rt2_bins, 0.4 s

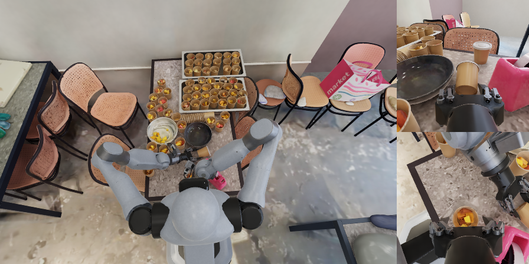R 267 24 85, 15 27 -95, 88 -47 1, 89. L 442 -48 34, 29 -82 -50, -94 -34 1, 60. Camera -85 -9 1356, 47 -3 -88, -7 -100 -1

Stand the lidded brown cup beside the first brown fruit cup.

0 128 128 134 128 128 128 0 128 128 128 128 128 127 104
